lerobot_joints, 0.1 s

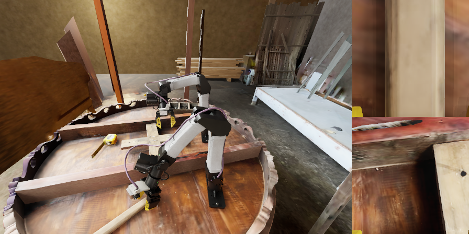R joints 19 98 88 -77 -43 -82, 265 -14 201, -18 66 -73, 97 23 -4, 59. L joints 9 93 42 -12 -19 -33, 322 331 21, 36 39 -85, 73 -69 0, 61. Camera 149 713 663, 7 -87 -48, -100 -8 0
{"right_j1.pos": 19.4, "right_j2.pos": 98.2, "right_j3.pos": 88.4, "right_j4.pos": -76.9, "right_j5.pos": -42.6, "right_j6.pos": -82.0, "right_grip.pos": 63, "left_j1.pos": 9.4, "left_j2.pos": 93.0, "left_j3.pos": 41.7, "left_j4.pos": -12.4, "left_j5.pos": -19.0, "left_j6.pos": -32.8, "left_grip.pos": 64}

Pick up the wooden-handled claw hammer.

{"right_j1.pos": 17.6, "right_j2.pos": 98.9, "right_j3.pos": 90.0, "right_j4.pos": -78.4, "right_j5.pos": -48.3, "right_j6.pos": -89.6, "right_grip.pos": 64, "left_j1.pos": 9.6, "left_j2.pos": 93.4, "left_j3.pos": 41.5, "left_j4.pos": -11.1, "left_j5.pos": -18.7, "left_j6.pos": -32.1, "left_grip.pos": 64}
